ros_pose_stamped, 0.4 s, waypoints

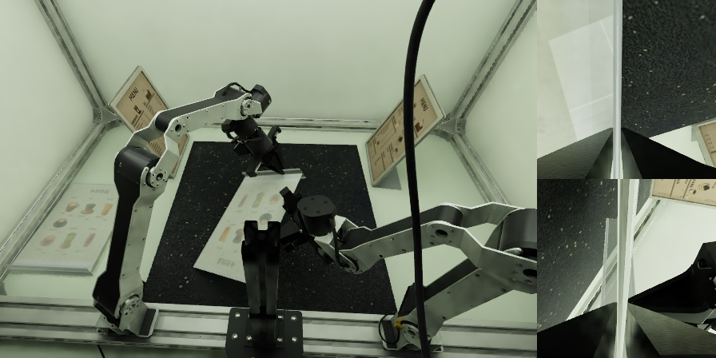R 277 -39 137, 86 39 -32, 8 53 85, 3. L 365 -22 136, -10 -57 -82, 92 -36 14, 4. Camera -158 -11 684, 67 3 -74, 5 -100 0
right_pose: {position: {x: 0.2769, y: -0.0392, z: 0.1366}, orientation: {x: 0.271, y: 0.766, z: 0.405, w: 0.419}}
right_gripper: {position: 0.0032}
left_pose: {position: {x: 0.3646, y: -0.0220, z: 0.1360}, orientation: {x: 0.798, y: 0.521, z: -0.206, w: 0.221}}
left_gripper: {position: 0.0036}

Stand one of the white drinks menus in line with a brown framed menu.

right_pose: {position: {x: 0.2773, y: -0.0396, z: 0.1357}, orientation: {x: 0.270, y: 0.767, z: 0.402, w: 0.421}}
right_gripper: {position: 0.0000}
left_pose: {position: {x: 0.3646, y: -0.0220, z: 0.1363}, orientation: {x: 0.798, y: 0.522, z: -0.204, w: 0.221}}
left_gripper: {position: 0.0176}
